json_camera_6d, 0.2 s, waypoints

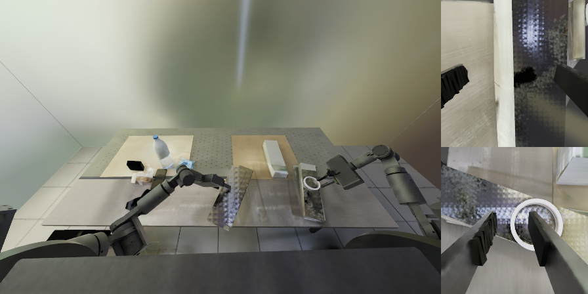R 586 208 831, -49 63 60, -2 -70 72, 34. L 15 246 875, 69 45 57, 70 -20 -68, 94. Base. Camera 871, -1 -71 -70
{"right": {"position": [0.586, 0.208, 0.831], "rotation": [-0.874, -0.336, -0.353, -0.021, -0.698, 0.716], "gripper": 0.034}, "left": {"position": [0.015, 0.246, 0.875], "rotation": [0.190, -0.872, 0.452, 0.701, -0.202, -0.684], "gripper": 0.094}, "base": [0.000, 0.000, 0.000]}

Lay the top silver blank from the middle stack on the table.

{"right": {"position": [0.586, 0.208, 0.831], "rotation": [-0.873, -0.336, -0.352, -0.020, -0.698, 0.716], "gripper": 0.034}, "left": {"position": [0.015, 0.246, 0.875], "rotation": [0.189, -0.872, 0.452, 0.701, -0.202, -0.684], "gripper": 0.093}, "base": [0.000, 0.000, 0.000]}
